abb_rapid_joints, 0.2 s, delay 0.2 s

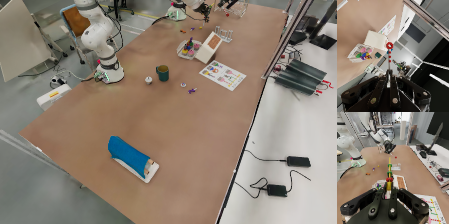R joints 15 -2 19 -121 63 136 -92, 472 -64 366, 7 77 -63, 100 -9 0, 17. L joints 7 7 -2 -138 -84 93 16, 474 310 279, 7 -99 -9, 63 -2 77, 7. Camera 861 -1148 858, -32 50 -81, 86 50 -3
T_ROB_R: MoveAbsJ [15.1,-1.8,18.9,-120.7,63.0,136.4,-91.8], vmax, fine, tool0;
T_ROB_R: g_MoveTo 16.6;
T_ROB_L: MoveAbsJ [7.4,7.3,-2.2,-137.7,-83.6,93.3,15.6], vmax, fine, tool0;
T_ROB_L: g_MoveTo 7.4;

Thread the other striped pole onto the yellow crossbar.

T_ROB_R: g_MoveTo 0.1;
T_ROB_L: MoveAbsJ [7.1,8.9,-2.3,-136.3,-82.4,92.0,16.0], vmax, fine, tool0;
T_ROB_L: g_MoveTo 0.0;
